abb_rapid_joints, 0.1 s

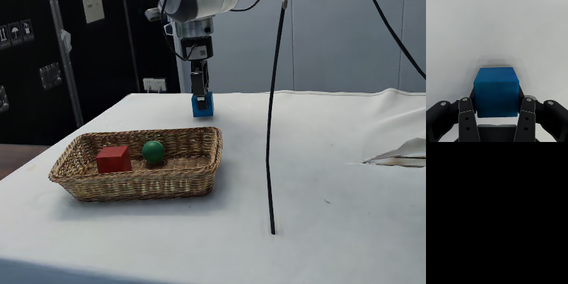R joints -10 46 -16 -93 16 136 -46, 626 -281 36, -1 0 -100, 21 -98 0, 51. Camera 244 770 388, 31 -87 -38, -95 -29 -9
MoveAbsJ [-10.1,45.6,-16.1,-92.6,15.8,135.6,-46.2], vmax, fine, tool0;
g_MoveTo 50.6;

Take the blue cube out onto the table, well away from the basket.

MoveAbsJ [-10.5,46.3,-15.7,-92.7,16.3,136.6,-46.6], vmax, fine, tool0;
g_MoveTo 69.6;
